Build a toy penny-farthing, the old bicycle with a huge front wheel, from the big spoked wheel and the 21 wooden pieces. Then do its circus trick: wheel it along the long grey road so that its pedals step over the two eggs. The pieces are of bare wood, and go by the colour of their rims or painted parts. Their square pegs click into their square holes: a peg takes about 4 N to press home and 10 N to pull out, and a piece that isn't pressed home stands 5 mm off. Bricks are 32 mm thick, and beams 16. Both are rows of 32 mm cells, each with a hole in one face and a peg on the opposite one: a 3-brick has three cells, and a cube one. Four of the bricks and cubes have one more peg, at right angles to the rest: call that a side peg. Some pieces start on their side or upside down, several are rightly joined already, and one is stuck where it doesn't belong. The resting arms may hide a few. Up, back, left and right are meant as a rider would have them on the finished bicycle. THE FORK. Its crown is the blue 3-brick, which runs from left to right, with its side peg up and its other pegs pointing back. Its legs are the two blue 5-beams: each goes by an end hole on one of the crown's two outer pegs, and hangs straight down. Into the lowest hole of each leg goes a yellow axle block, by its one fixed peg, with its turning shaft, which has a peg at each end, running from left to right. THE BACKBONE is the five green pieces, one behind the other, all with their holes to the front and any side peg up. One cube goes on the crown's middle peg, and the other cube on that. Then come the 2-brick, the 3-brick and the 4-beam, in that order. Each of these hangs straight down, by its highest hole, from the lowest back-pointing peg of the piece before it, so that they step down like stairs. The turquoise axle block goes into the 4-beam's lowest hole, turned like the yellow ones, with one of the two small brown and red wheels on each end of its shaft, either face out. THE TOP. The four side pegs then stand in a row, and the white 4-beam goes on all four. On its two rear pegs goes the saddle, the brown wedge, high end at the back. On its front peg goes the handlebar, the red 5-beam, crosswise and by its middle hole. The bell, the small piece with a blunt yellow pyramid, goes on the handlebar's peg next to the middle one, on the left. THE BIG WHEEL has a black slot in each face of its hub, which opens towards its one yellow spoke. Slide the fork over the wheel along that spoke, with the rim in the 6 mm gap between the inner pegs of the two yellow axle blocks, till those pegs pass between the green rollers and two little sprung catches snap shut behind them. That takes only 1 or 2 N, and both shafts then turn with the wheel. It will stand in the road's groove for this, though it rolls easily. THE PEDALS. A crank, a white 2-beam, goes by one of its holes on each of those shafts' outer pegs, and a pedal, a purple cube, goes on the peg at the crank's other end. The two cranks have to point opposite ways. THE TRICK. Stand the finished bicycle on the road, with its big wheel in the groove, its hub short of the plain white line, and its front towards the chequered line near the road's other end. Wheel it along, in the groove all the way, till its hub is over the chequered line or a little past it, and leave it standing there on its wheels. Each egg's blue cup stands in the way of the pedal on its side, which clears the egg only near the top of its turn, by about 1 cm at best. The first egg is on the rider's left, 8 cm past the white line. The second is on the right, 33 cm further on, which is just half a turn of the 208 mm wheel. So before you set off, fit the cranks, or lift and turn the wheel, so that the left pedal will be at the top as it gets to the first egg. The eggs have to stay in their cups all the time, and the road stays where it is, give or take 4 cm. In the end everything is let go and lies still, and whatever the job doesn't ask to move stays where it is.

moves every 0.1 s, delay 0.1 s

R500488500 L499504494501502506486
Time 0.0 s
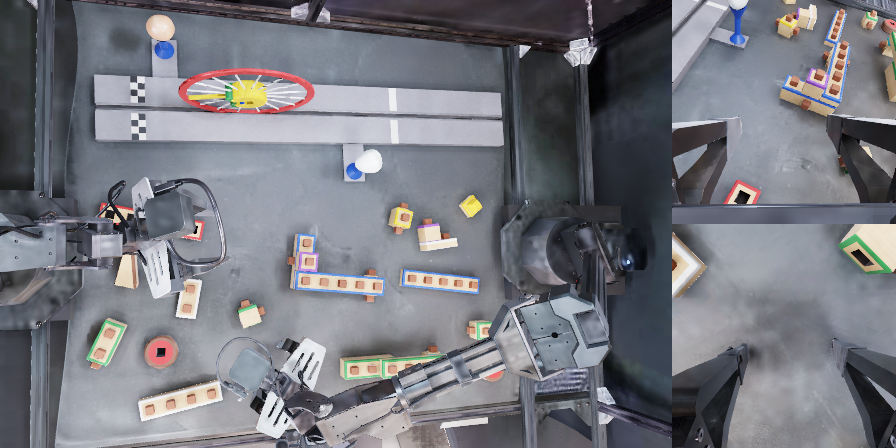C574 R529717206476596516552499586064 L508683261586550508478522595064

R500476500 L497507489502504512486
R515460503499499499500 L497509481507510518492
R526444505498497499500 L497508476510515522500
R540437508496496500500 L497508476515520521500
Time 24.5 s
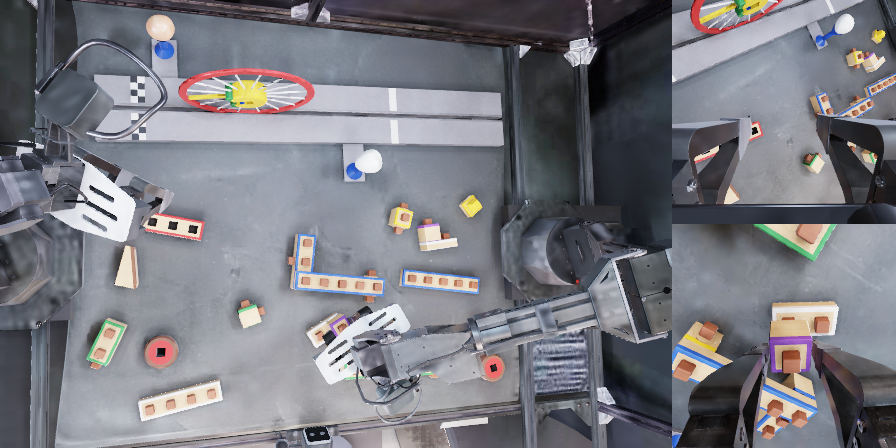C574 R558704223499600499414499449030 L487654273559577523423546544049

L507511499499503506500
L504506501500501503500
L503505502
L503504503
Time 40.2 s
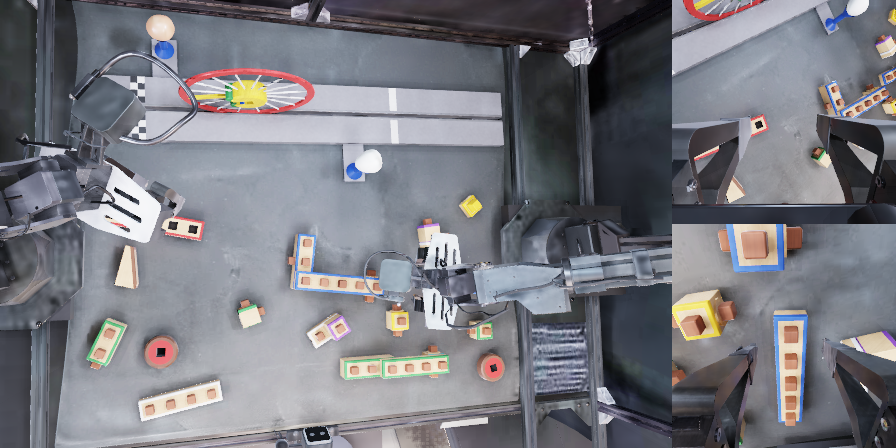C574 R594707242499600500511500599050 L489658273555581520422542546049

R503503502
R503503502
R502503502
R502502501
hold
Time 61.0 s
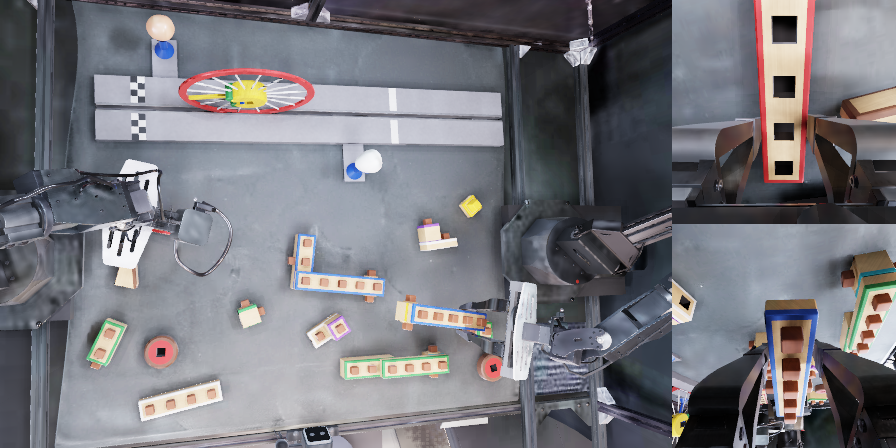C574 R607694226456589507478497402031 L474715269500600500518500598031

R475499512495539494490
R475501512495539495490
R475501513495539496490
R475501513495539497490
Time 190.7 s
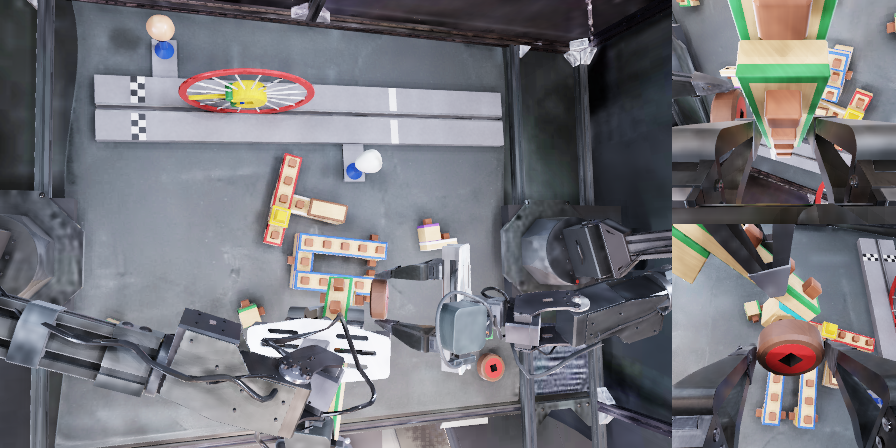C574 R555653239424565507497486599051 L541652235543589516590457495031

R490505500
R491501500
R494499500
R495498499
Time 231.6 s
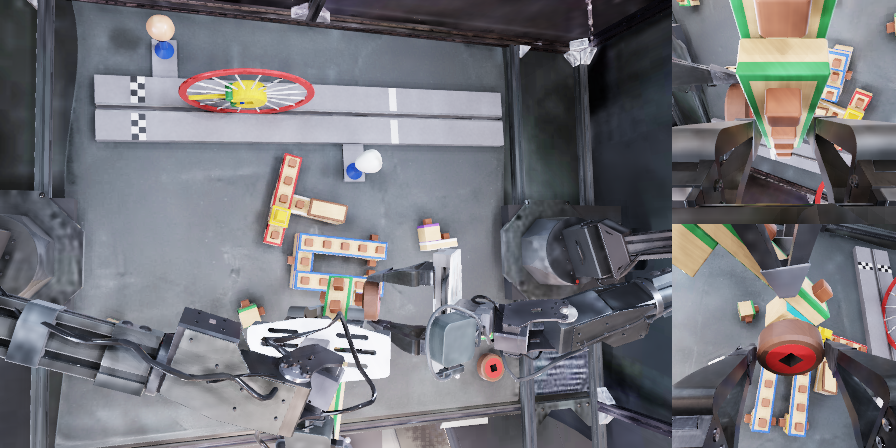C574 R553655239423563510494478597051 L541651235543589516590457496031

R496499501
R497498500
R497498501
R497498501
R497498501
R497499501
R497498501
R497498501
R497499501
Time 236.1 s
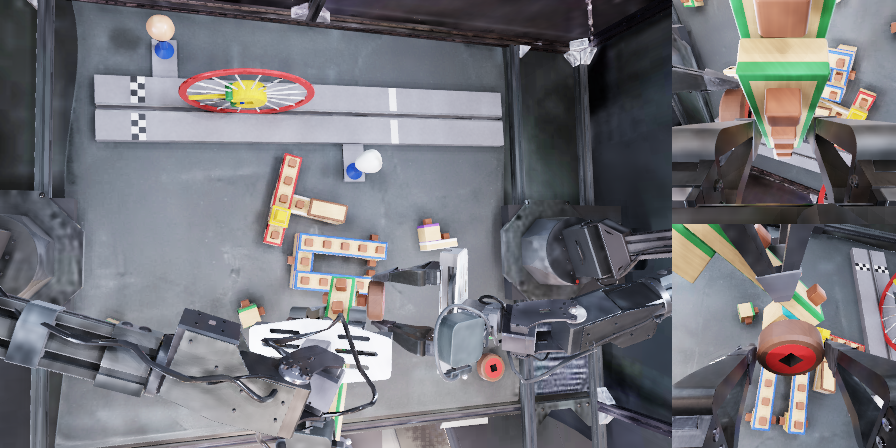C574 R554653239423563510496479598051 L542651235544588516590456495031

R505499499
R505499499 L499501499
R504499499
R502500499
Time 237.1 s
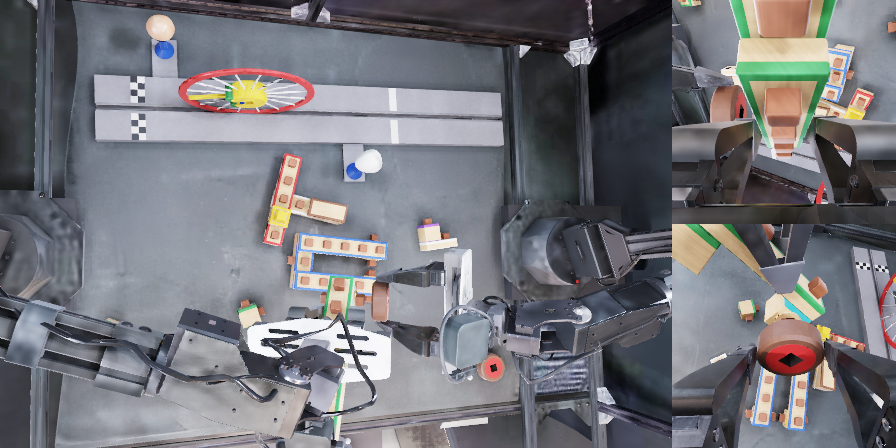C574 R556653238423563509495480598051 L541651235544589516590457495031

R501500502467517503490
R500500504465518503490
R500500504465518503490
R500499503465519503490
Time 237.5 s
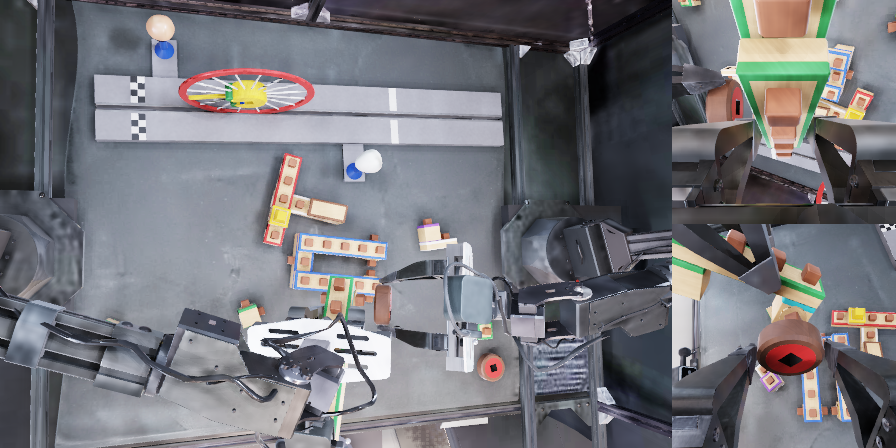C574 R557653237423564499514518597051 L541651235544589516590457495031

R500499503477512502490
R499500504490506501490
R497501503497502501490
R495501503
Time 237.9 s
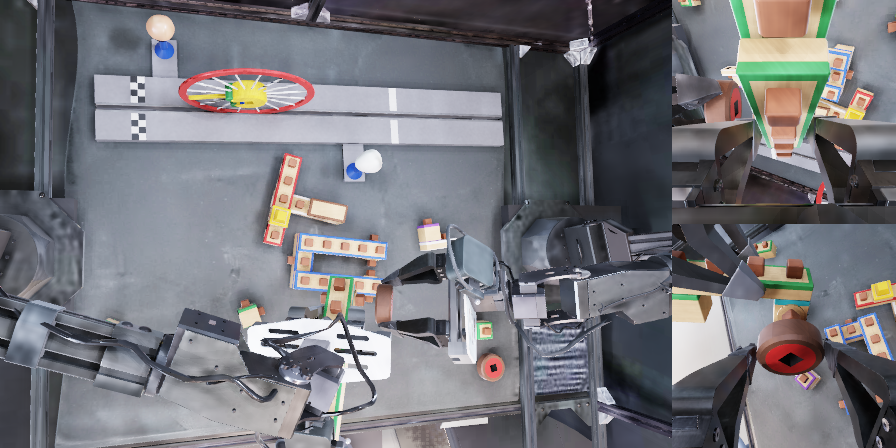C574 R557653237422562494525541588051 L541651235544589516590457495031

R494502504
R493504505
R493504505
R495503505
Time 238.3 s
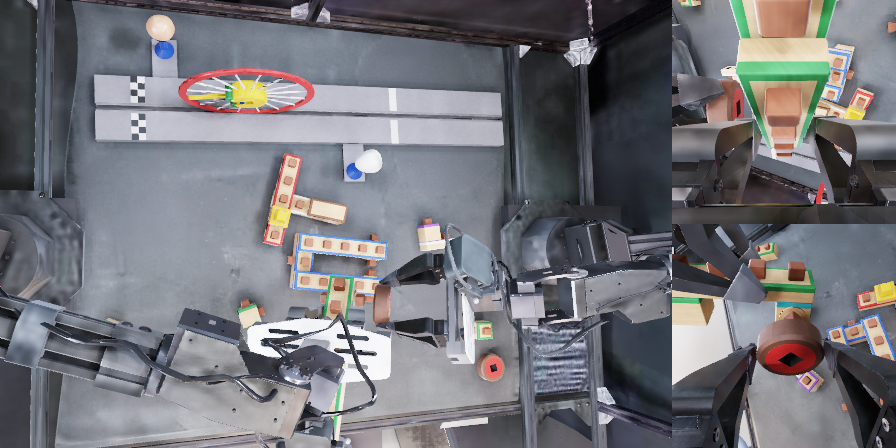C574 R556653237421561493525542587051 L541651235544589516590457495031

R496502504
R496501504
R496502504
R496501504
R497500503
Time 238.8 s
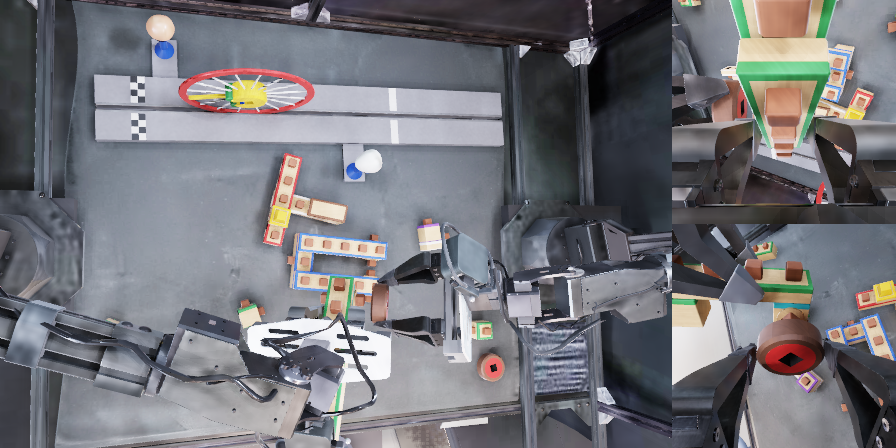C574 R556654238421562494526542587051 L541651235544589516590457495031

R497499502
R498498501
hold
hold
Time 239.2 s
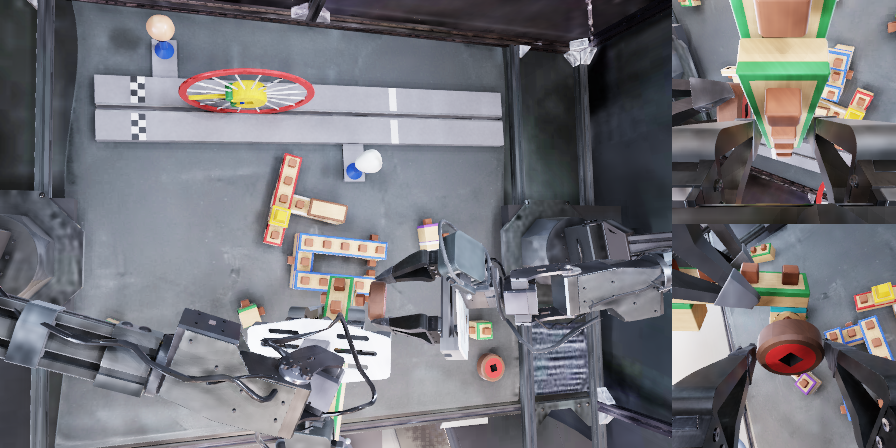C574 R555654238421561494526542587051 L541651235544589516590457495031

hold
R499499500
R497499500
R497500500
R497500500
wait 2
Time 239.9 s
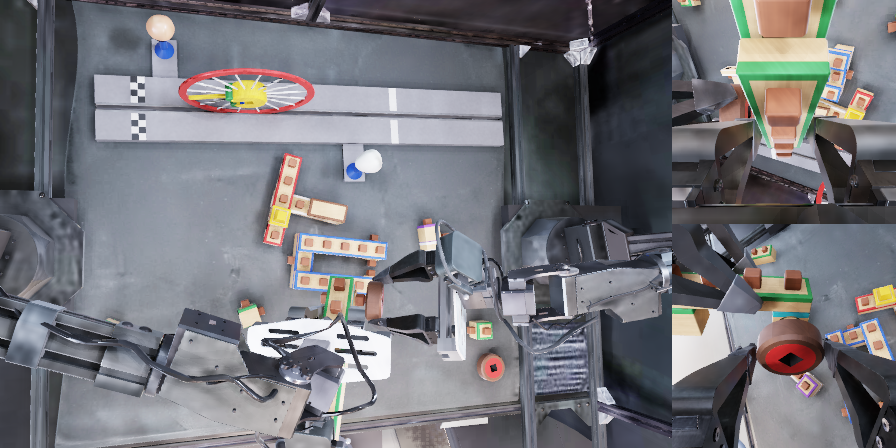C574 R554654238421561494526542587051 L541651235544589516590457495031

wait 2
R499500500
R498501500
R498502501
R498502501
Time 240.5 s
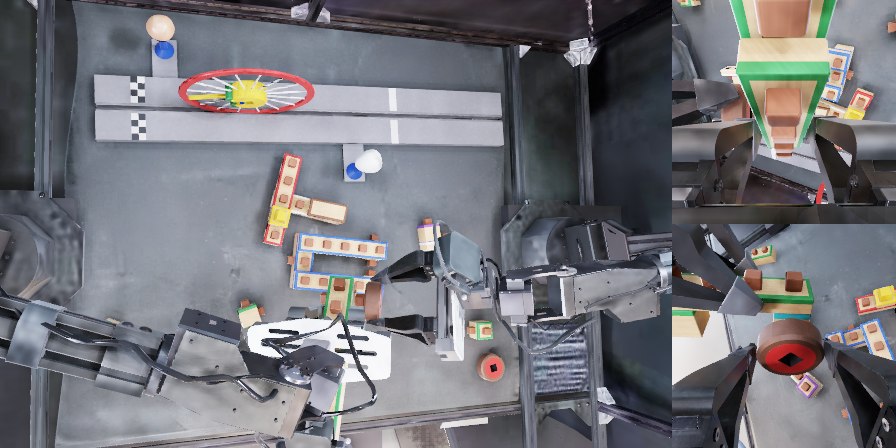C574 R553654238421561494526542587051 L541651235544589516590457495031

R498501501
hold
hold
hold
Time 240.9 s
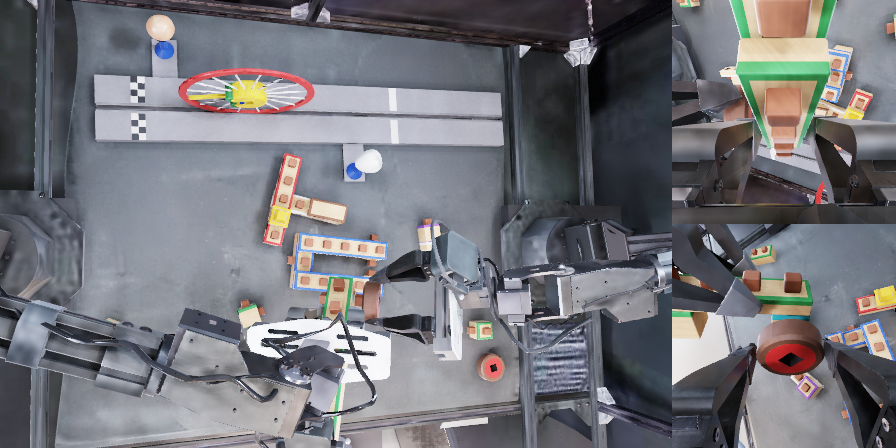C574 R553654238421561494526542587051 L541651235543589516590457495031

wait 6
R499501501
R498501501
R497502501
R497502502
R497501502
R498500502
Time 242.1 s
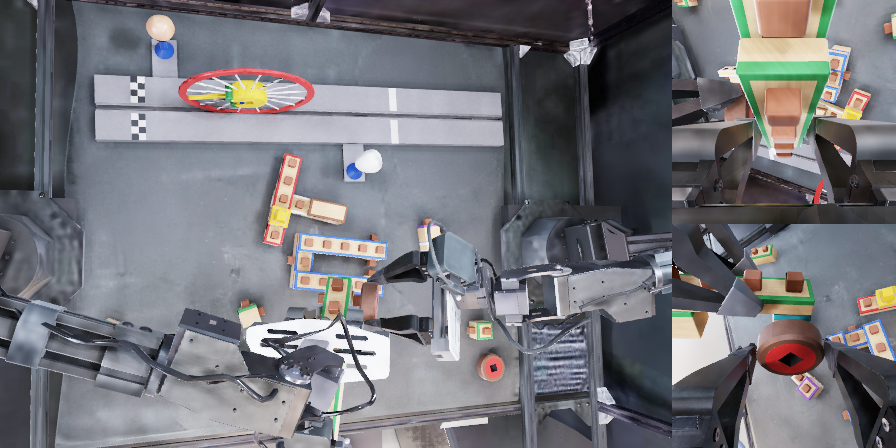C574 R552655238421562494526542587051 L541652235542589516590458496031

R498500502 L502498500
R498500502
R498500502 L502498500
R498500502 L502498500
R499499502 L502498500
R499500502 L502498500
R499500502 L502498500
R499499502 L502498500
R499500502 L502498500
R499500502 L502498500
R499500502 L502498500
R497501504 L506495501501501497490
R495502506500501500490 L509491502502501494490
R493502508501502500490 L513488504502502492490
R492502509 L517484504502502490490
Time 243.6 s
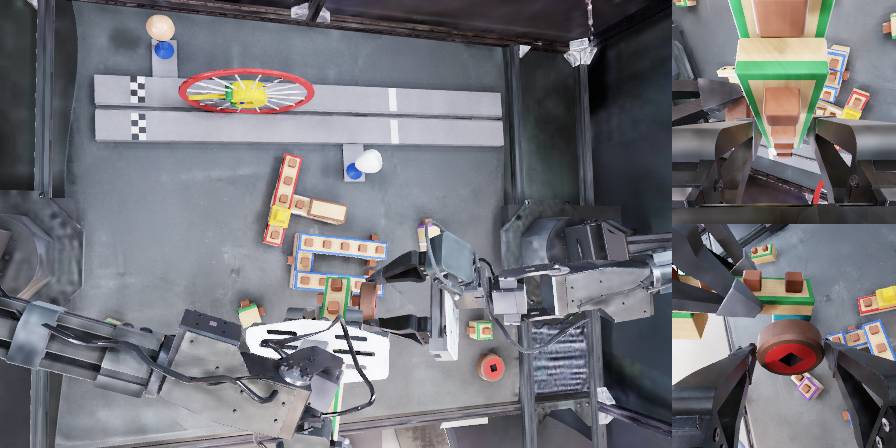C574 R552655238422562493526542587051 L541652235542589516591458495031

R493500509 L516484504502502491490
R494498508 L515484504502502492490
R494498506 L513485504501502492490
R494498507 L513486503501502492490
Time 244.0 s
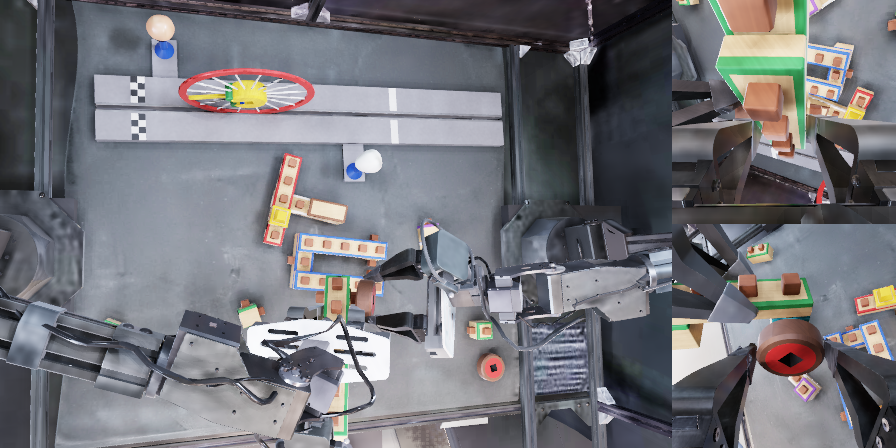C574 R552656239422563494527541587051 L541652235543588517590457495032

R497496504 L509489503500501495490
R499495502 L505492501500500497490
R501494500500500502490 L502496500499500499490
R503493497 L499499499498500501490
R503494497 L499499499
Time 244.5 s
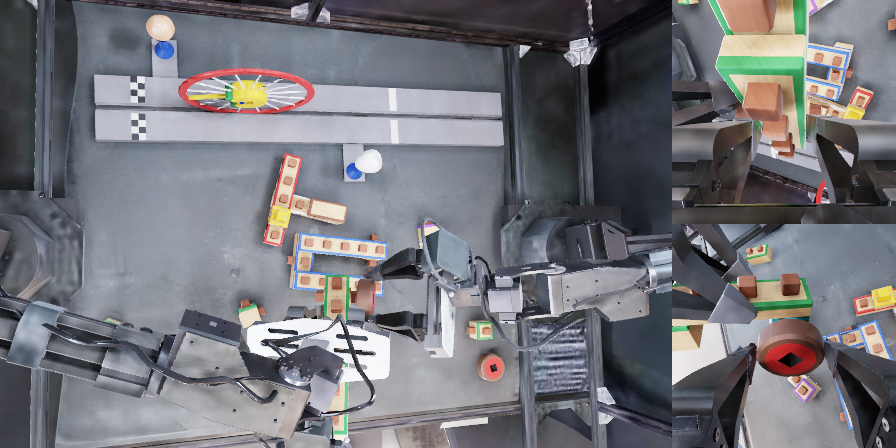C574 R552656239422563495527541587051 L541652235543589517590457495032

R503495498
R502495497 L500498499
R503495497 L500498499
R503496497 L500498499
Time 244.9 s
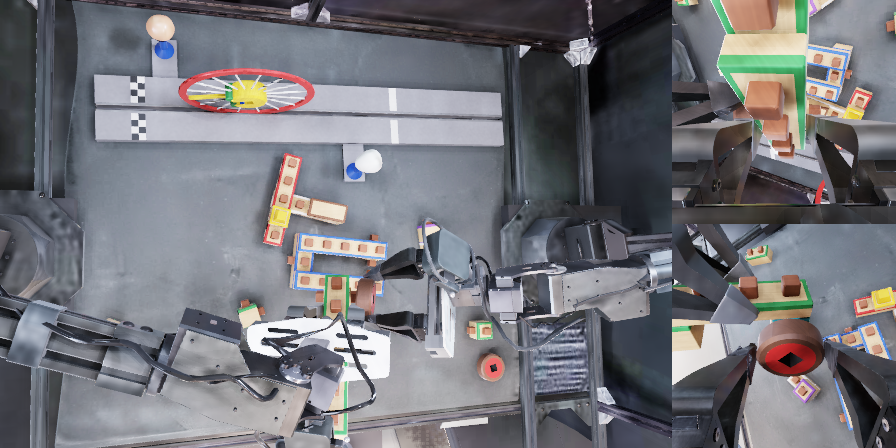C574 R551656239422562495527541587051 L541652235543589516590457495032

R503496497
R502498498
R502499498
R502501499
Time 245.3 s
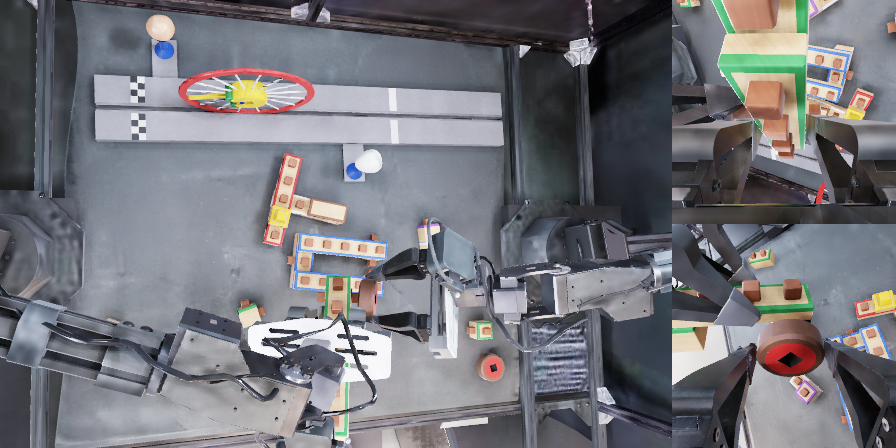C574 R552654239421561495526541587051 L542651235543589516590457495032

R502502499
R502503499
R501502499
R501502499
R501502499
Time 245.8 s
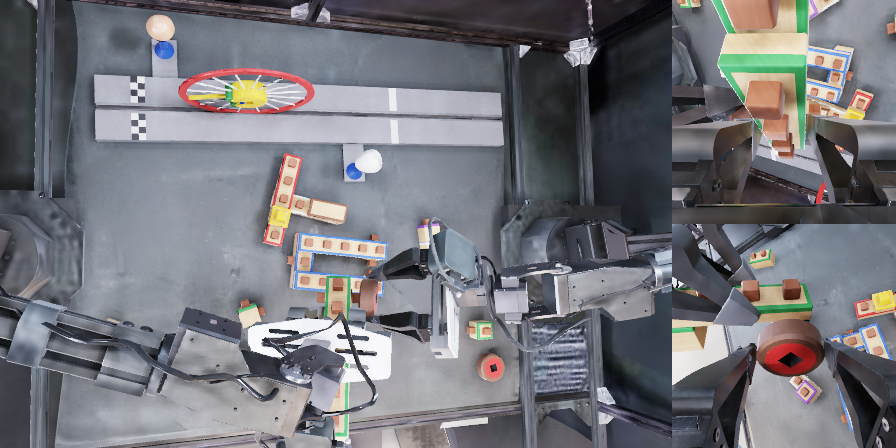C574 R552654239421561495526541587051 L541651235543589515590457495032

hold
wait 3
R503499499
R506497499
R508497499
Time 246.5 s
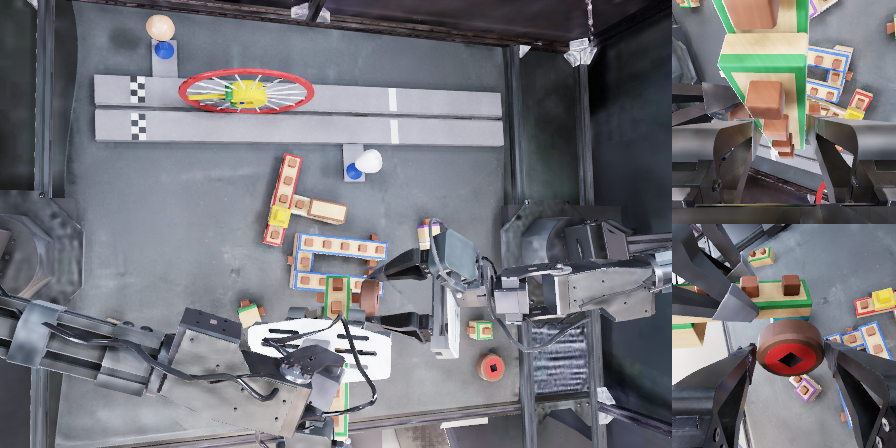C574 R553654239421561495526541587051 L541651235543589516590457495032

R509497500
R506498500
R502499500
R500500501
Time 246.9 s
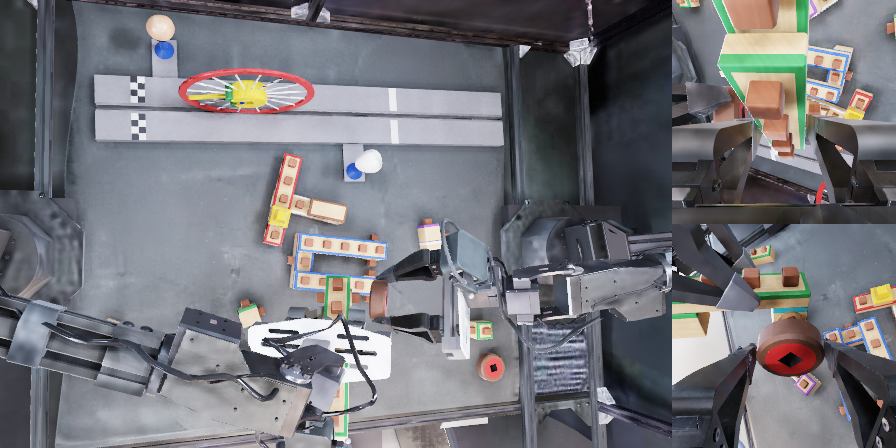C574 R555653239421561494526542587051 L541651235543589516590457495032

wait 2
R500501501512495500490
R500502501524489501490
R501503500532485501490
R500503500535484501490
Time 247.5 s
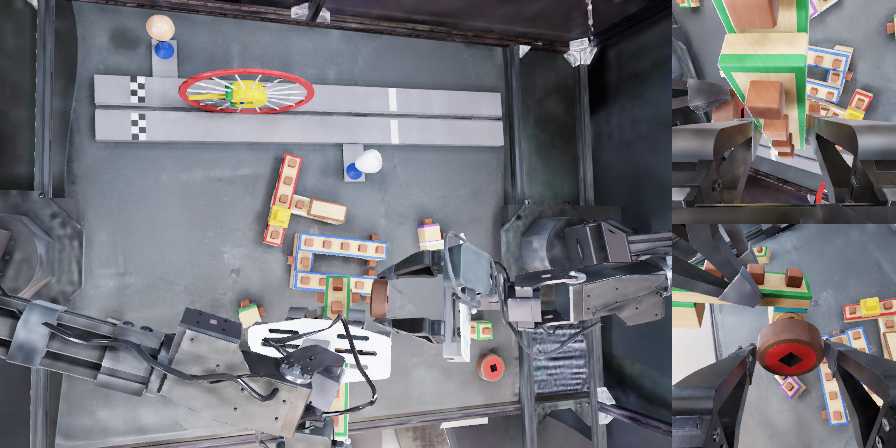C574 R555653239421561498521531593051 L541651235543589516590457495032

R500504501536484501490
R500506502536485501490
R500507502536485501490
R499506502536485501490
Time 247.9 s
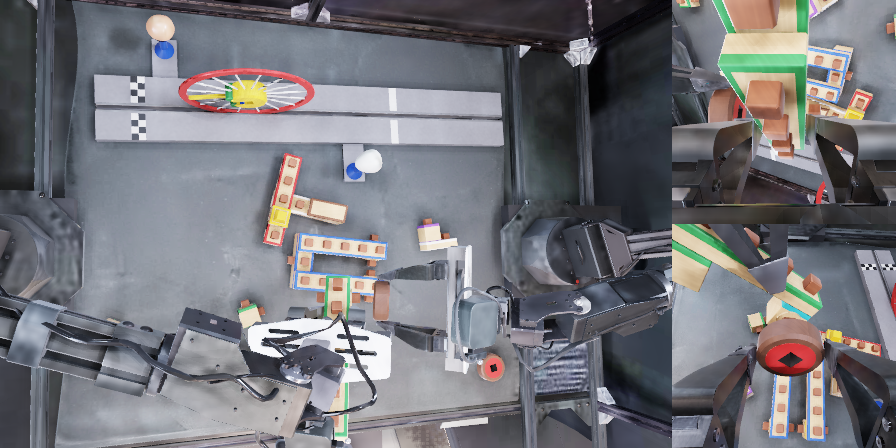C574 R556653239417556508499485599051 L541651235543589516590457495032

R499507502536485500490
R500507502537485500490
R500507501524490500490
R499505500511496500490
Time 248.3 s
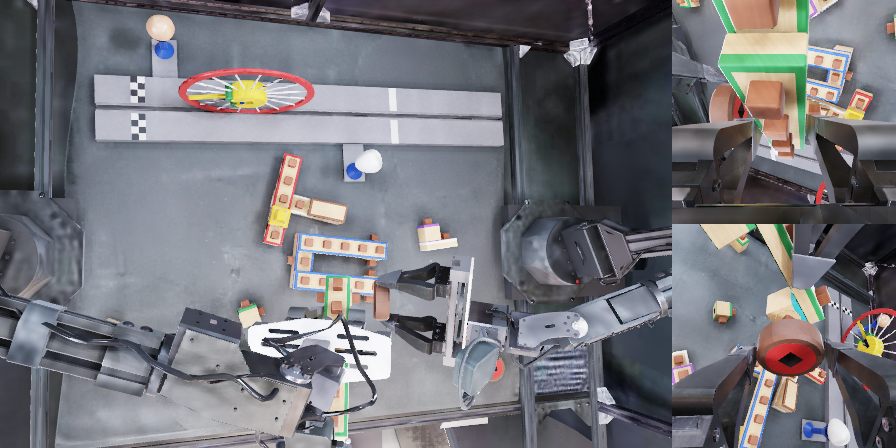C574 R556654239414549513483446582050 L541651235543589516590457495032

R497505502504499499490
R495505502
R494506501
R493505502
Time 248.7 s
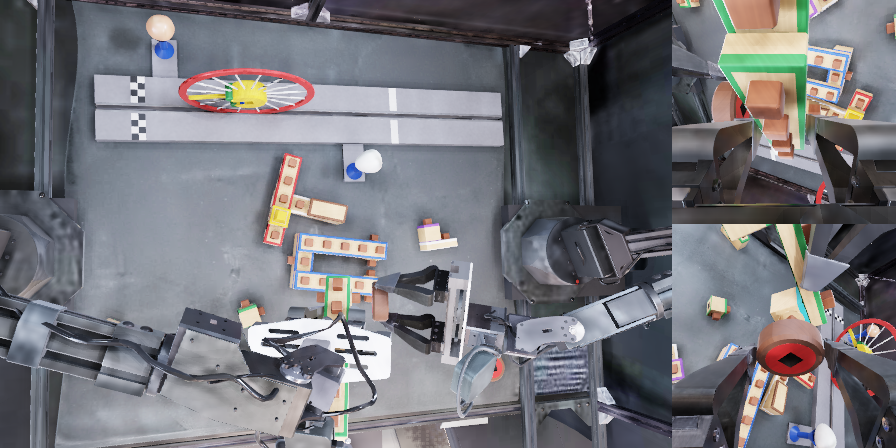C574 R556655238413548514480441578050 L541651235543589516590457495032

R494502503
R495500503
R495499504
R496499504
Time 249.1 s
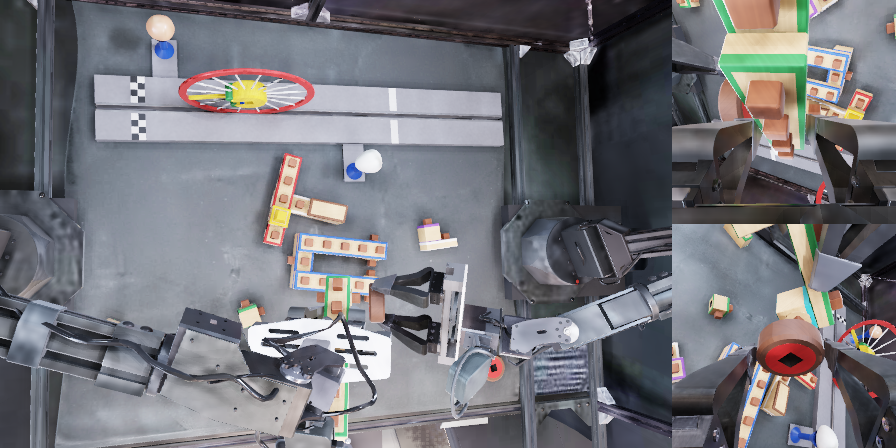C574 R555656238413548513479441577050 L541651235543589516590457495032

R496499504
R496498504
R497499504
R498500503
hold
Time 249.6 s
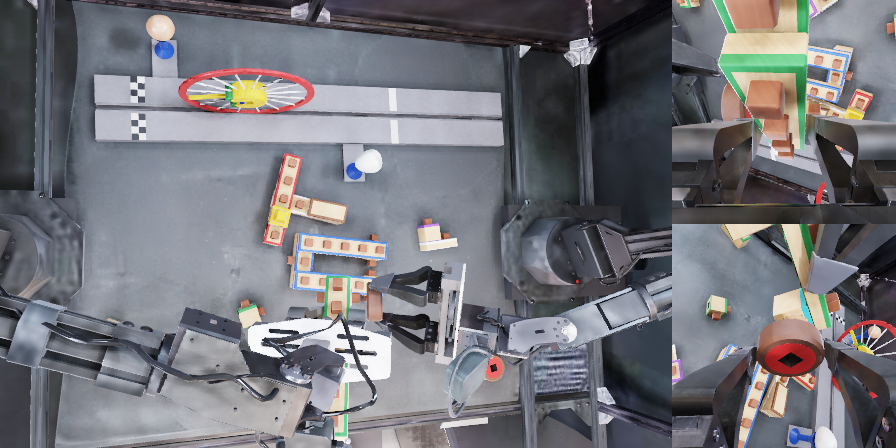C574 R554656238413548514479441578051 L541651235543589516590457495032

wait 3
R499500500
R498500501500501500490
R497500501
R497500502500502500490
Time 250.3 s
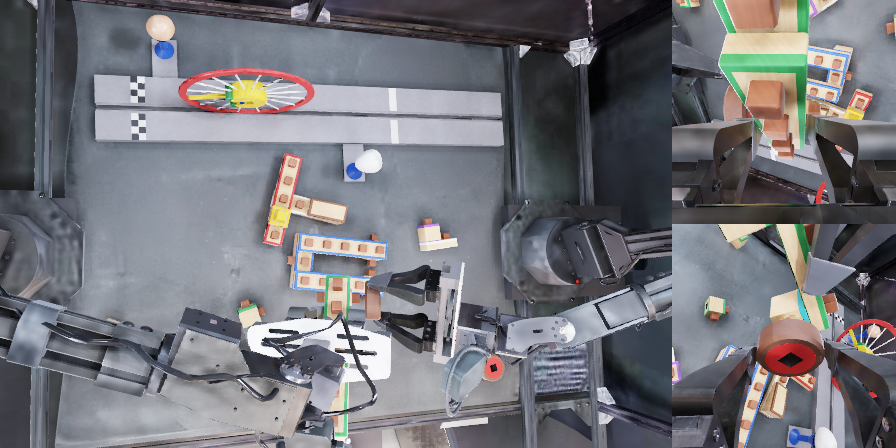C574 R554656239414548515480441578051 L541651235543589516590457495032

R498500501
hold
hold
hold
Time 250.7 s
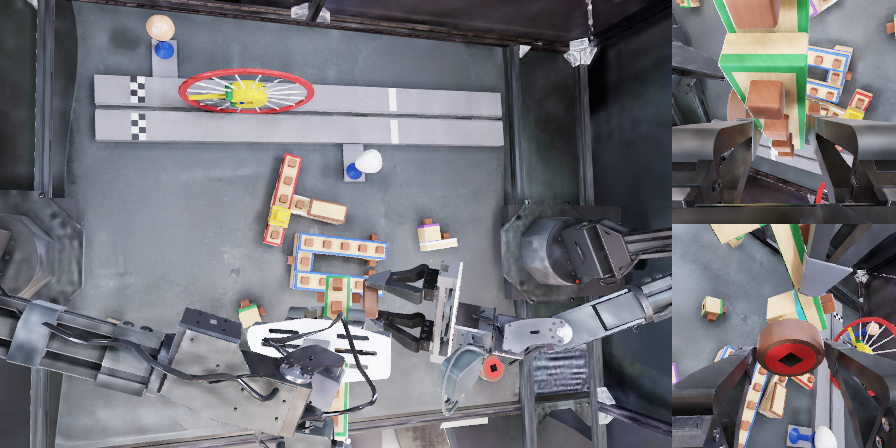C574 R553656239414548516482441578051 L541651235543589516590457495032

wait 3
R498500499
R497501500
R496501500
R496501500
R498501500
hold
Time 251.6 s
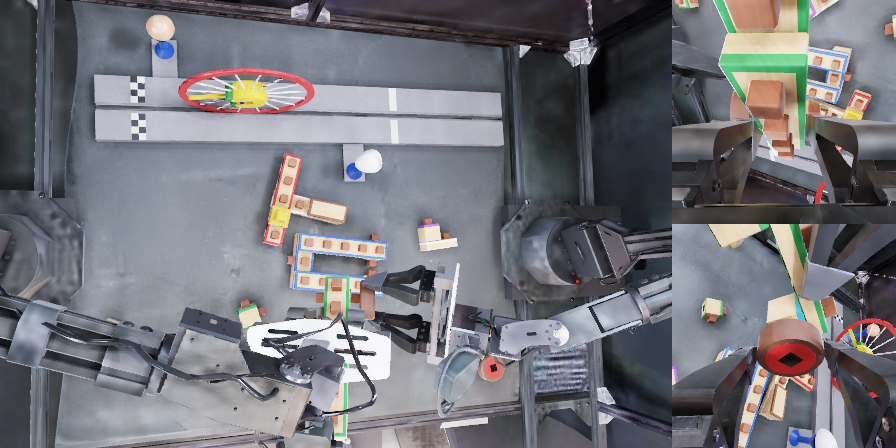C574 R552656239414548516481441578051 L541652235543589515590457495032

hold
hold
hold
hold
hold
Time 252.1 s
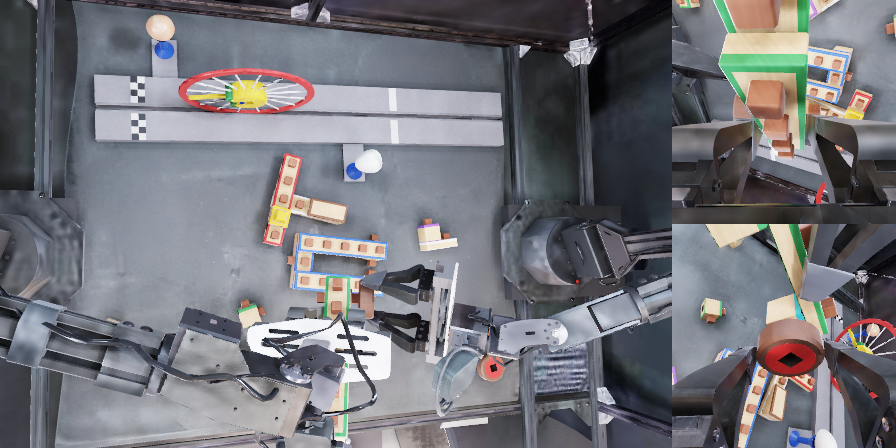C574 R552657239414548516482441578051 L541652235543589515590457495032

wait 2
R497500501 L504496501501500498490
R495501502 L508493503502501496490
R493503503 L511490504502501494490
R492503503501500500490 L514487505502501492490
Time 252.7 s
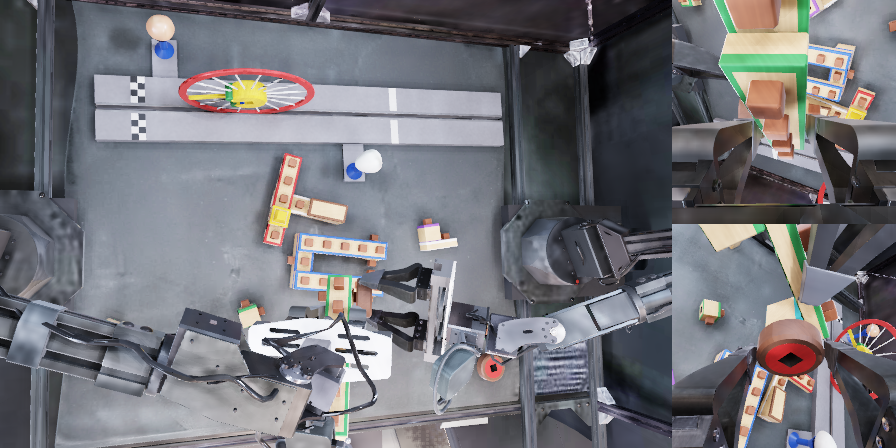C574 R551657240414548516482441579051 L542651235544588516590456495032

R495503502 L512489504502501493490
R495502502 L511489504502501494490
R496501502 L512488504501501493490
R496500502 L512487504501501493490
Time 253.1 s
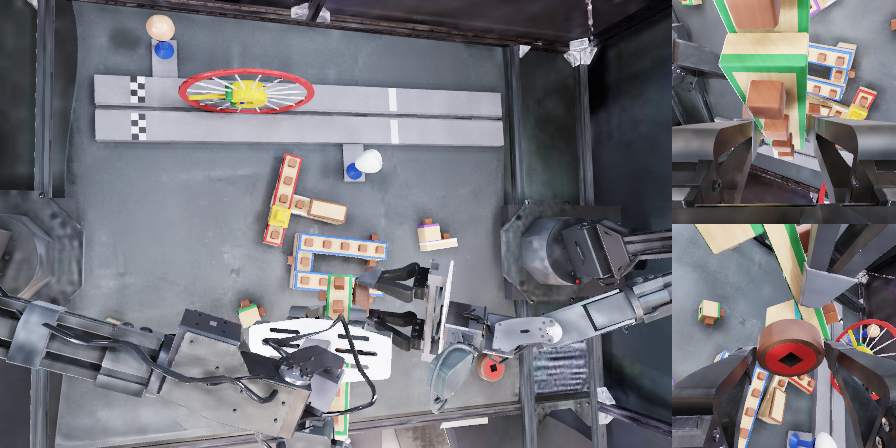C574 R550657240414548516482441579051 L542651235544588517590456494032

R498500501 L508491502501501495490
R500499499 L504494501500500498490
R502499499 L501498500499500500490
R504499497 L497501499499499502490
R504499498 L497501498
R503498498 L498499498
R503500498 L499499498
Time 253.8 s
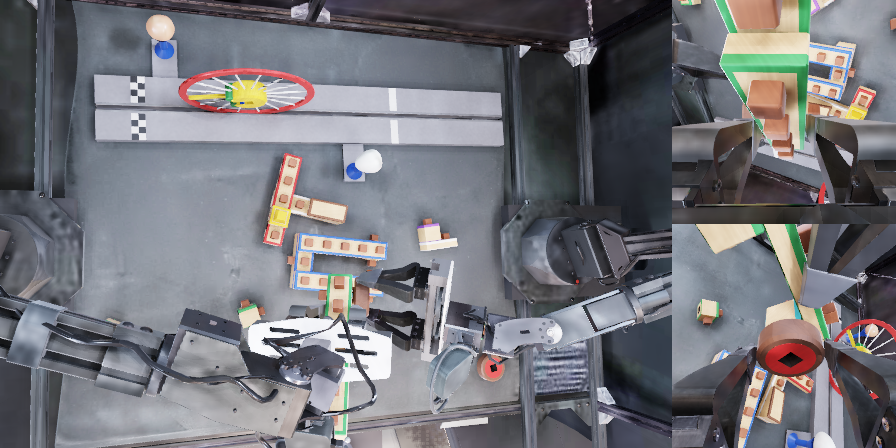C574 R550657240414548517482440578051 L542651235544588517590456494032

R503500498 L499500498
R503499498 L499500498
R503499498 L499500498
R503500497 L499500498
R503500498 L499501498
R502501499 L499502499
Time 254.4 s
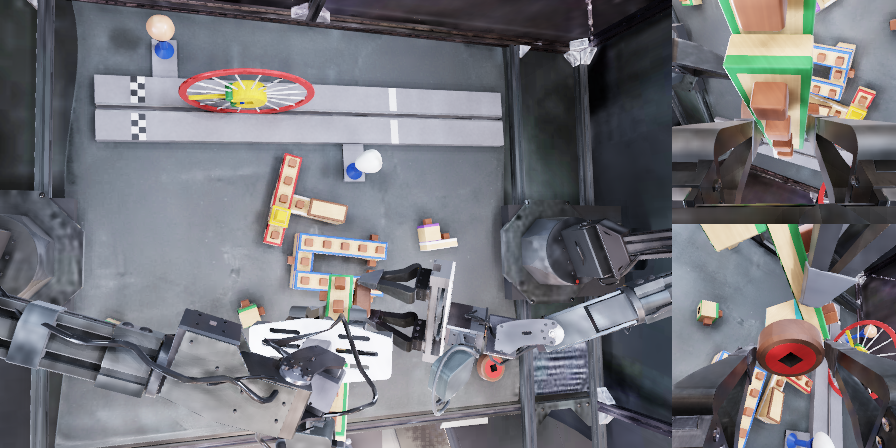C574 R551656240414547517482440578051 L542651235544588517590456494032

R502501499
R502502499 L499502500
R502502499 L499502499
R502502499 L499502499
R502502499 L499502500
R502502499 L499503500
R502502499 L499503500
R501502500 L499502500
R501502499499499500514 L499502500
R501502500499499500513 L499502500
R501501500500499500511 L499503500
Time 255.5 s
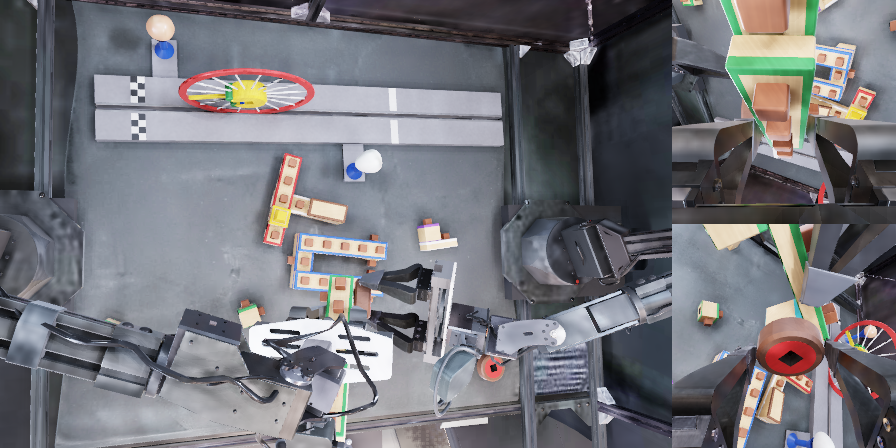C574 R551656239414547516482440578056 L541651235543589516590457495031

hold
R510494498 L490502500496499499490
R522488495 L477504500493496499490
R540497485494500496500 L458503501488493498490
